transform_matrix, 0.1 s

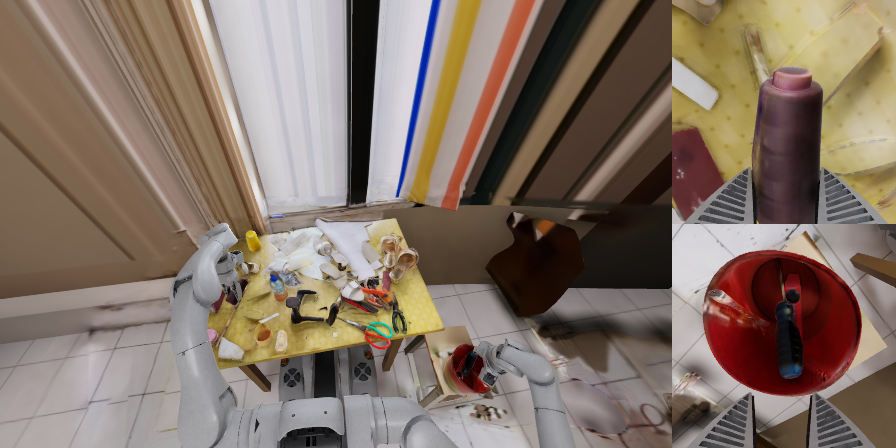R 220 -642 3, 29 -24 -93, 64 77 0, 45. L 523 388 79, -16 5 -99, -46 -89 3, 51. Camera -77 -61 1121, 69 -3 -72, -6 -100 -3
right matrix: -0.713 0.640 0.287 0.220 0.594 0.768 -0.239 -0.642 -0.373 0.000 -0.928 0.003; gripper: 0.045
left matrix: 0.873 -0.459 -0.163 0.523 -0.457 -0.888 0.053 0.388 -0.169 0.028 -0.985 0.079; gripper: 0.051

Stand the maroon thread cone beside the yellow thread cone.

right matrix: -0.712 0.641 0.287 0.220 0.595 0.767 -0.239 -0.642 -0.373 0.000 -0.928 0.003; gripper: 0.046
left matrix: 0.913 -0.399 0.083 0.566 -0.391 -0.915 -0.096 0.434 0.114 0.055 -0.992 0.097; gripper: 0.033
